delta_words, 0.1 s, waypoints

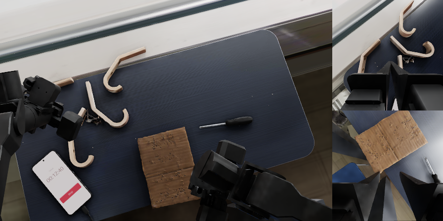R 100 823 29, -31 94 11, 32 -1 95, 45. L -269 827 215, 23 88 42, 88 -1 -47, 0. Camera 904, 0 97 24, 100 0 0

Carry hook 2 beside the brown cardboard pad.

R right 0 tipaway 0 open 1 L right 20 down 20 near 45 tipnear 3 ccw 2 tipleft 2
